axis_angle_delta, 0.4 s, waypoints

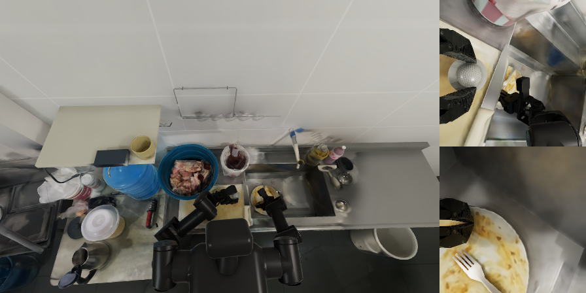R 325 -292 29, 14 30 -94, 54 -82 -18, 0. L 346 -98 327, 22 -61 -76, -94 -33 0, 44. Camera 80 26 1596, 45 -2 -89, -4 -100 0

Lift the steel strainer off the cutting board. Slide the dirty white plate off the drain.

right position: -2.7 3.0 0.2; rotation: 0.64 0.77 0.04 6.5
left position: 0.0 0.0 0.0; rotation: 0.57 0.60 0.55 0.1; gripper: 3.4
